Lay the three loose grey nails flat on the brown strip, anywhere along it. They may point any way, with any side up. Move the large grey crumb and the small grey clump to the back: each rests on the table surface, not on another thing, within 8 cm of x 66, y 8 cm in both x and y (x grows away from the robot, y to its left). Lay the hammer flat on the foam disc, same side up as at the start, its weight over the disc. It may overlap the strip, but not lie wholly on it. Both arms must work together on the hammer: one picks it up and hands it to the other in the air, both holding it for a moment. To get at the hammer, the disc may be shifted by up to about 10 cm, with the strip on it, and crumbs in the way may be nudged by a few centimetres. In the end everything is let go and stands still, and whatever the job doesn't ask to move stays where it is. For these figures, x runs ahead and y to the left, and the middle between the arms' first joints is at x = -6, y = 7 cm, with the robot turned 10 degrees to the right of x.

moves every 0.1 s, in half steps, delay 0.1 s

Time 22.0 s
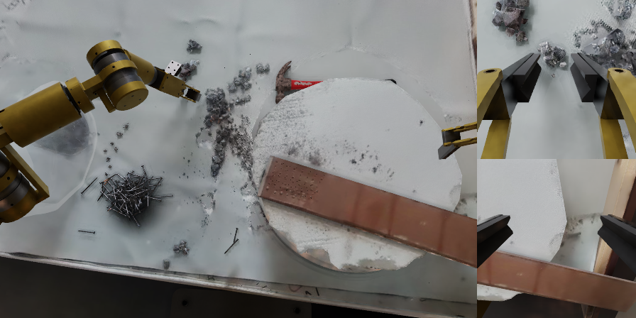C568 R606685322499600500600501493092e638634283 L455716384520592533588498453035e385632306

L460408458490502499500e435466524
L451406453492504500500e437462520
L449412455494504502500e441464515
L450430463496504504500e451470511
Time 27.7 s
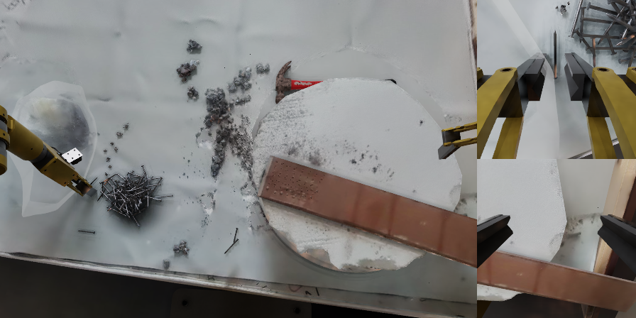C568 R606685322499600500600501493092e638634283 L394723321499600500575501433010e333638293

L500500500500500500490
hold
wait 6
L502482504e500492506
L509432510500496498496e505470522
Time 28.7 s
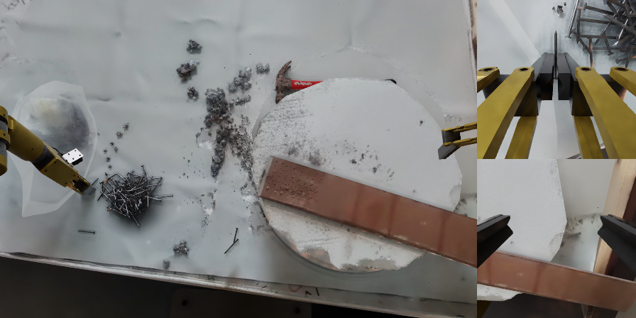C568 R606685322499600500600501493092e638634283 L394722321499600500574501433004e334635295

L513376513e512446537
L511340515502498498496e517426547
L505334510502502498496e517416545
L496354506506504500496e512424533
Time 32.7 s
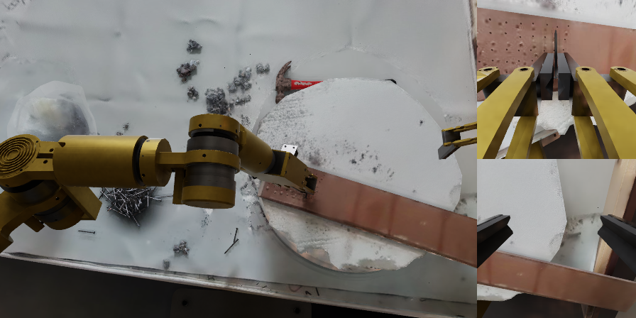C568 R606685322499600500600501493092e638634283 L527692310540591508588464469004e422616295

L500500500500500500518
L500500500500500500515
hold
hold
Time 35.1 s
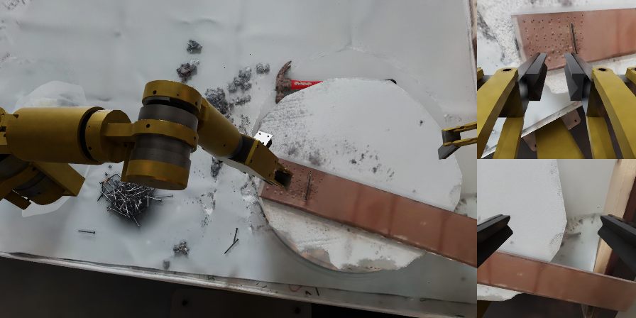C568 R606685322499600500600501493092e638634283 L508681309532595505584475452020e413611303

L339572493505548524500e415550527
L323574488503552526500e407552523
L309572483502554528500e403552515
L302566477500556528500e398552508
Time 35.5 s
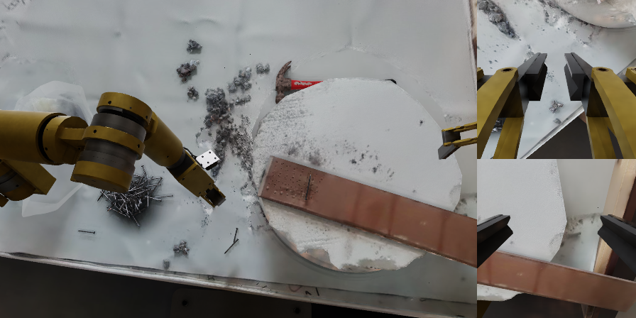C568 R606685322499600500600501493092e638634283 L473695307514599501562492422020e395621308

L298558473498558528500e396550502
L304548469495556526500e397544494
L314538466493552524500e401538489
L328528467493548522500e411532485
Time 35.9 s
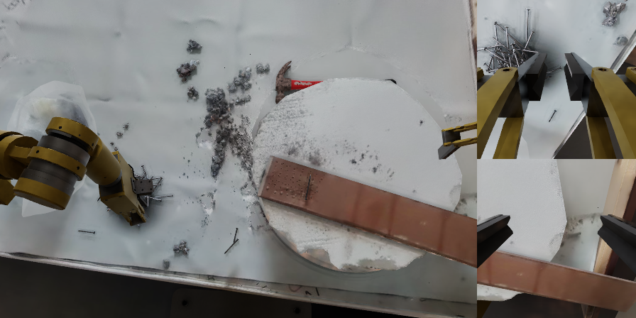C568 R606685322499600500600501493092e638634283 L427707300490599498516499401020e373631308

L350518470493542520500e423524482
L378512475493534516500e437518483
L411506481495524512500e453512487
L447502487496514506500e473506491
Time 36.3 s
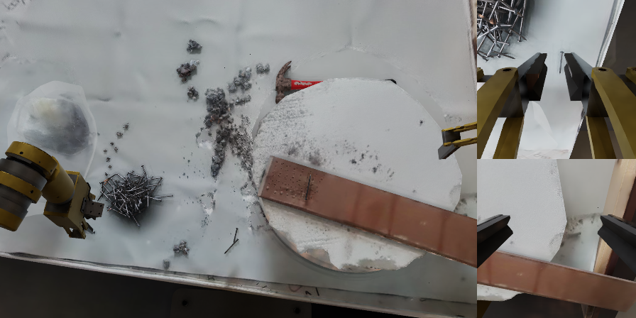C568 R606685322499600500600501493092e638634283 L403710295478597498491496400020e360635305

L482502495e490502497
hold
hold
hold
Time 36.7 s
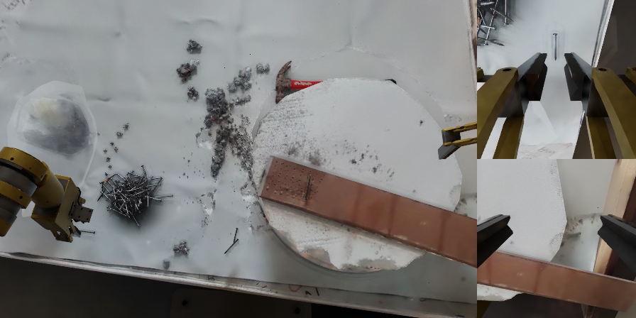C568 R606685322499600500600501493092e638634283 L398710294476597498487494401020e357637303

hold
L500524498e498514492
L498572496e489540475
L491582490e484546469
L487542489e491524482
L494510494
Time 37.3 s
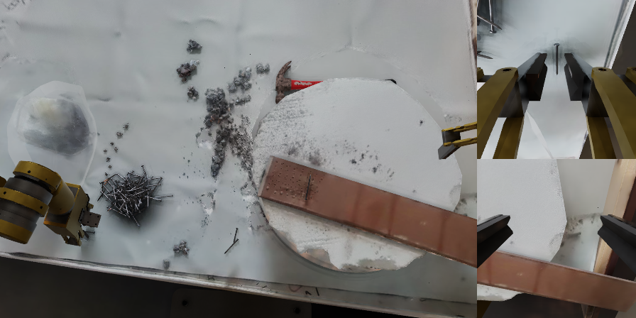C568 R606685322499600500600501493092e638634283 L397722293476597498486495401021e355642300

hold
hold
hold
L500500500500498502479
L500500500500498502479
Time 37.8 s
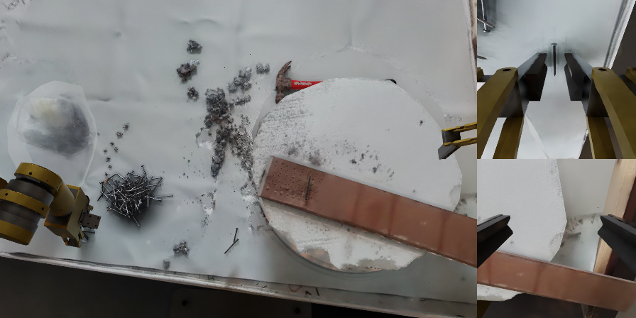C568 R606685322499600500600501493092e638634283 L397722293476597498487495401016e355643299

L502500500500500500490
hold
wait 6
L506490504500504498497e502494504
L527460513498510494497e515476519
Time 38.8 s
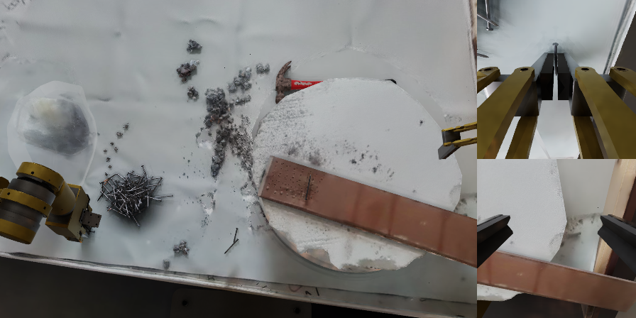C568 R606685322499600500600501493092e638634283 L397722293475597497486494401003e356640301

L551424521495518490497e532454534
L572392530495528486497e545432546
L578372526495534484497e549418547
L571366520499538482497e546410542
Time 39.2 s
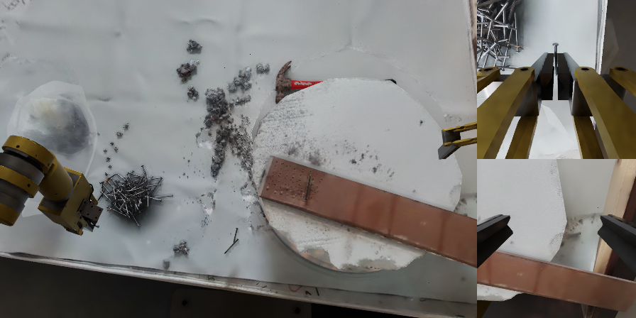C568 R606685322499600500600501493092e638634283 L409702295483598495466490407003e362630307

L559374509499538484497e540412534
L540398502501532490497e533426524
L524436503502518494497e523452513
L510474505502506498497e508480506
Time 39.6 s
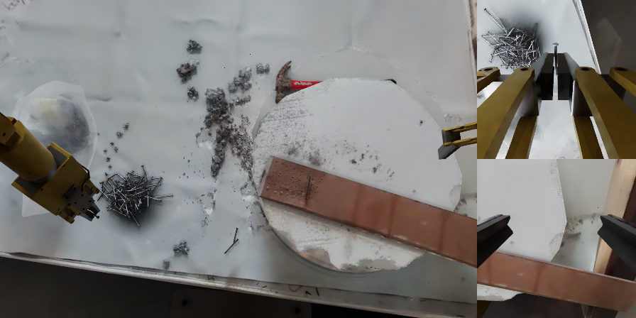C568 R606685322499600500600501493092e638634283 L417682296490599498446492417003e369617313

L504494502
hold
hold
hold
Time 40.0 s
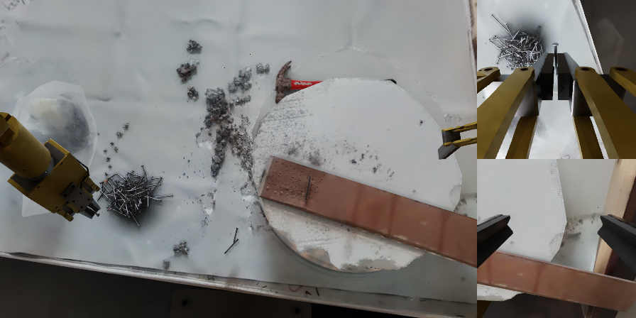C568 R606685322499600500600501493092e638634283 L418680296490600498444493418003e370615313

hold
L504500500500502498497e500500500
L516500499498506498497e506500500
L532502498496510496497e518498501
L550504497496514494497e526498501
L566506498494518492497e534498500
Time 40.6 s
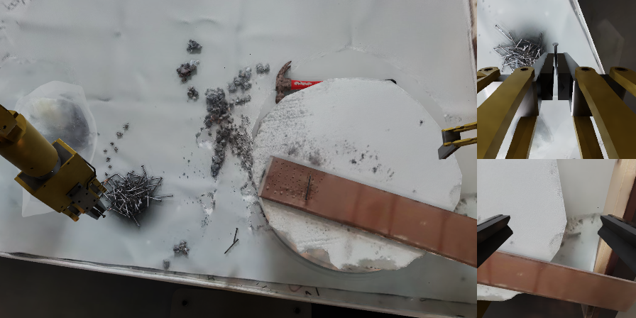C568 R606685322499600500600501493092e638634283 L423681295492600497439493421003e372615313

L578508498493522490497e540498498
L588508499495524488497e546498497
L596508501495528486497e552498495
L604510502497532486497e556496493
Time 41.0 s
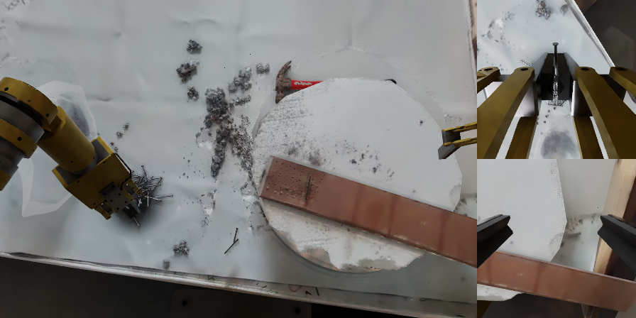C568 R606685322499600500600501493092e638634283 L443683296501600492423496437003e383614313

L610512504499532486497e562494491
L613512508501534486497e563494488
L615514512505536486497e563494484
L613514516507536486497e563494482
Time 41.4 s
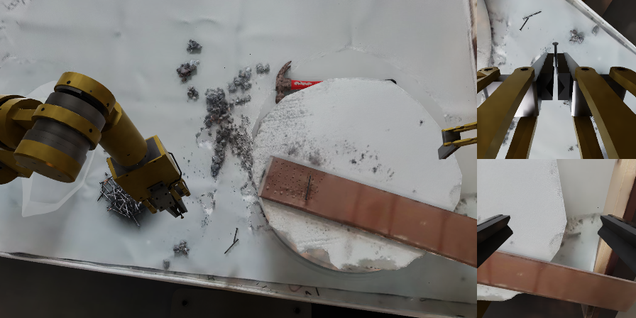C568 R606685322499600500600501493092e638634283 L468685298510599492409506460003e395613310

L611512518509536485497e561494479
L607512522513534485497e559494477
L601512522515536487497e559494475
L596510525517534489497e557494473
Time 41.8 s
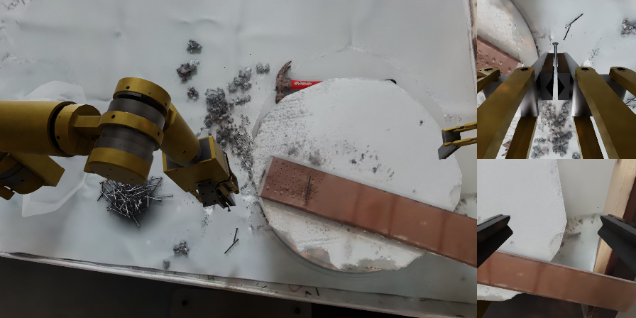C568 R606685322499600500600501493092e638634283 L491688303520598497403519489003e407612305

L590506525520532491497e555494473
L579504524520532493497e549494473
L573502522518528493497e543494474
L563500521518526493497e537496476
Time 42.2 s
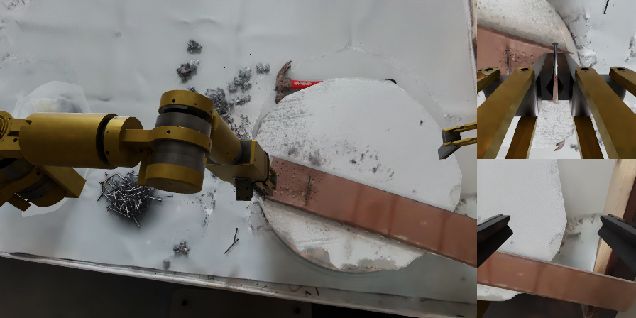C568 R606685322499600500600501493092e638634283 L509689309527596506405526515003e417610300

L551498517516522495497e529496480
L539498514512516497497e525496483
L529498510510512499497e519496485
L516500505506506500497e512498491
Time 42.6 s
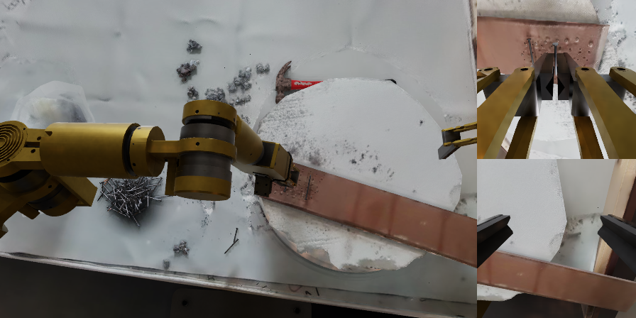C568 R606685322499600500600501493092e638634283 L517689312530595511408526530003e422610297

L506500502e502500498
hold
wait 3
L500510500e498508500
L500530500e498520498
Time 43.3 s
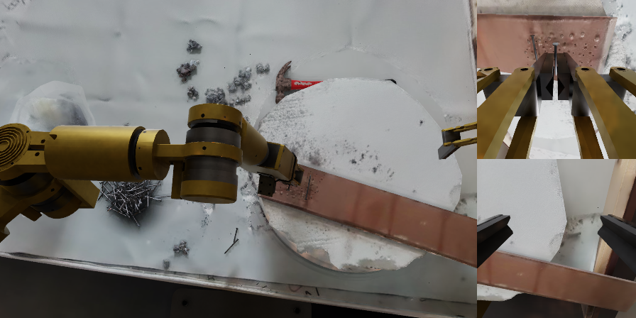C568 R606685322499600500600501493092e638634283 L519689313531594513409526532003e424610296

L500534498e498522498
L498520498e498514498
L498506500
hold
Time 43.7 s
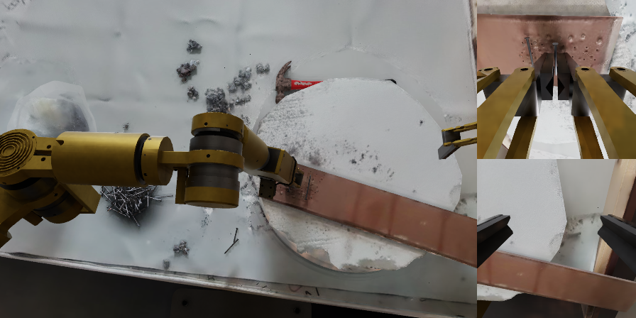C568 R606685322499600500600501493092e638634283 L519693313531594512409526532003e424612295

hold
hold
L500500500500500500519
L500500500500500500519
L500500500500500500515
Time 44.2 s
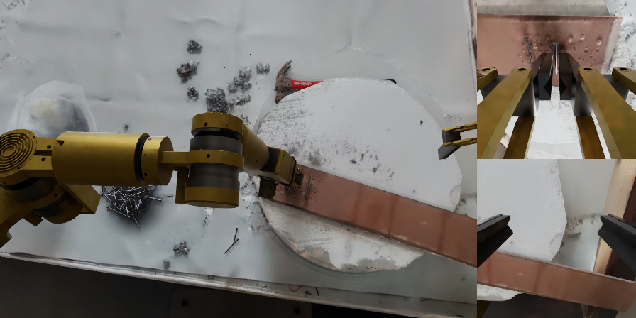C568 R606685322499600500600501493092e638634283 L519693313531594512409526532019e424613295

hold
hold
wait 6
L484474497494490502500e498484506
L449426487486472509500e495454514
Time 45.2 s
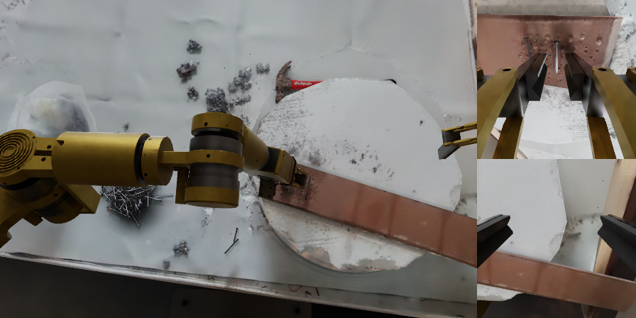C568 R606685322499600500600501493092e638634283 L517692312529595511407525528021e423611296

L443414487489472511500e495446514
L478450497498490504500e496470506
L500486502
hold
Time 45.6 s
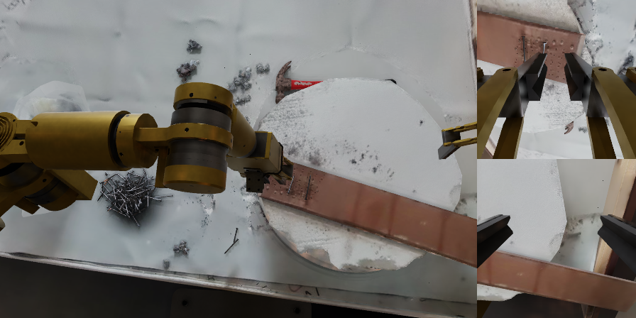C568 R606685322499600500600501493092e638634283 L510681311523597510404522515021e422605297

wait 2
L494502500498498500500e494504504
L480512501498494502500e486510509
L462524500496488504500e475518515
L444534499494482504500e463528522
L424546500494476506500e451536527
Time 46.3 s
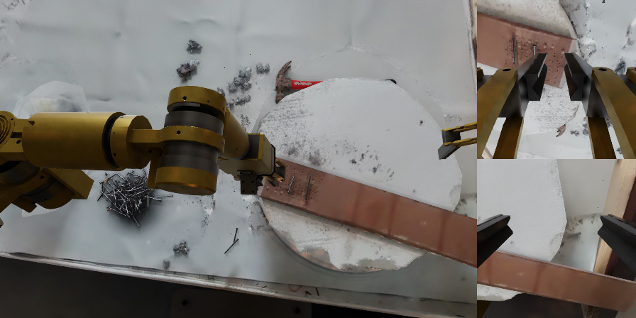C568 R606685322499600500600501493092e638634283 L503685311521597509402520506021e418609300

L408554499494474508500e443542525
L394560496495472510500e437548524
L383562488495468510500e429552522
L377562483497468512500e425552518
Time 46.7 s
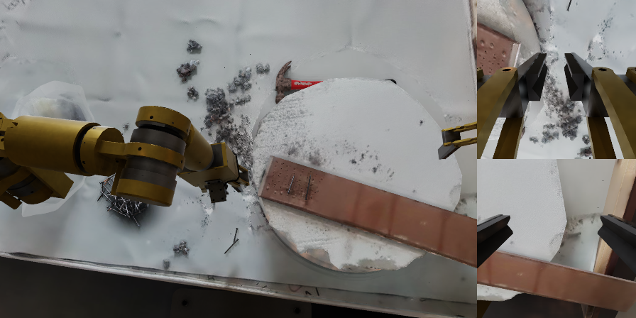C568 R606685322499600500600501493092e638634283 L481697309512599510402514483021e405618305

L371562479497468512500e421552512
L370558473497468510500e416552509
L372552469499468510500e416548503
L380544467498470508500e422542498
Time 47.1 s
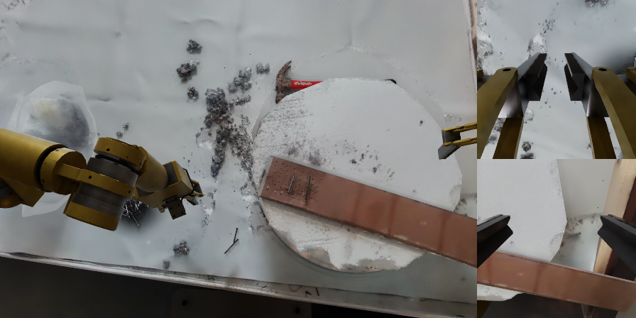C568 R606685322499600500600501493092e638634283 L455708304502599510409506458021e389628307

L390538466498474506500e426538494
L400530467498478506500e435532492
L420522472500482506500e450524493
L443516479500486504500e466516494
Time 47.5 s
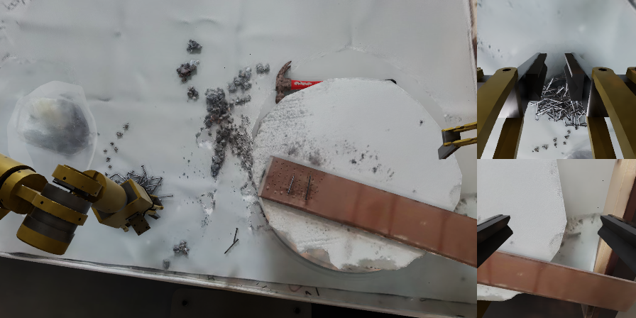C568 R606685322499600500600501493092e638634283 L435714298496599510418502442021e376634306

L465508486500494502500e478510495
L486504495e492504498
hold
hold
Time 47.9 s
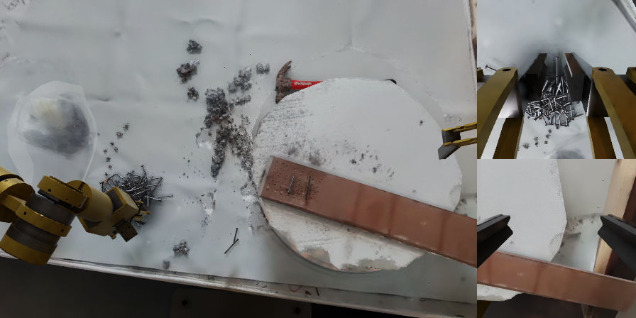C568 R606685322499600500600501493092e638634283 L430716296495599510420502440021e372636305

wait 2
L496514506e492510494
L485542517e473528483
L479550517e469532480
L482528505e483518489
